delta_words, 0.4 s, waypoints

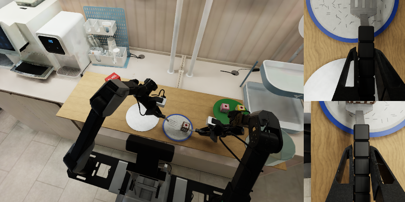R 270 806 365, -74 64 22, 30 2 95, 16. L 42 760 445, 57 80 -21, -34 0 -94, 16. Camera 904, 0 82 58, 100 0 0

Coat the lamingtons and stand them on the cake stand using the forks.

R right 2 up 3 away 2 tipaway 1 cw 1 close 16 L right 0 tipaway 0 close 16
